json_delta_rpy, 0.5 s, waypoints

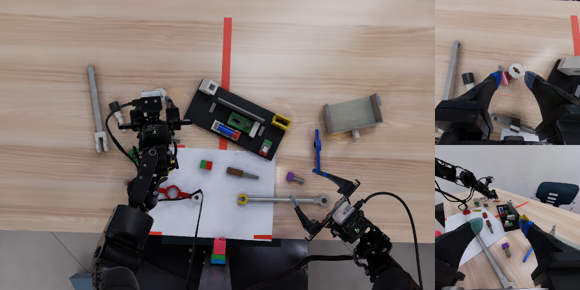R 220 -168 130, 63 77 -3, 77 -63 -1, 69. L 404 172 42, 76 11 -64, 12 -99 -3, 42. Camera 222 20 1209, 7 0 -100, 4 -100 0

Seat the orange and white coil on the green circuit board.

{"right": {"position": {"x": -0.1, "y": 0.1, "z": -0.1}, "rotation": {"roll": -0.1, "pitch": 0.0, "yaw": 0.0}, "grip": 0.75}, "left": {"position": {"x": 12.4, "y": -2.7, "z": -11.7}, "rotation": {"roll": -1.0, "pitch": 0.4, "yaw": 0.0}}}
